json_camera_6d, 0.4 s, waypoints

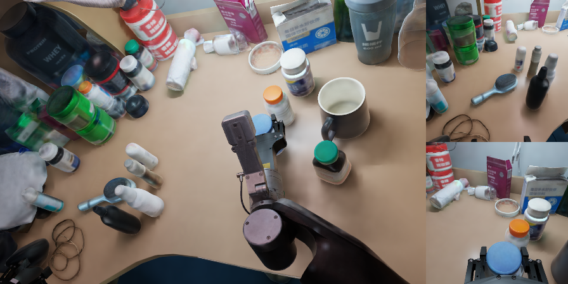R 94 -31 683, 4 -69 72, 91 -27 -31, 52. L -388 276 739, 45 -50 74, 88 9 -47, 69. Camera 706, -40 -42 -81
{"right": {"position": [0.094, -0.031, 0.683], "rotation": [-0.407, -0.669, -0.622, 0.913, -0.267, -0.310], "gripper": 0.052}, "left": {"position": [-0.388, 0.276, 0.739], "rotation": [-0.172, -0.861, -0.479, 0.878, 0.086, -0.470], "gripper": 0.069}}

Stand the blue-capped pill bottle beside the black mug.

{"right": {"position": [0.128, -0.025, 0.690], "rotation": [-0.411, -0.671, -0.617, 0.911, -0.270, -0.312], "gripper": 0.011}, "left": {"position": [-0.388, 0.276, 0.739], "rotation": [-0.172, -0.861, -0.479, 0.878, 0.086, -0.470], "gripper": 0.069}}
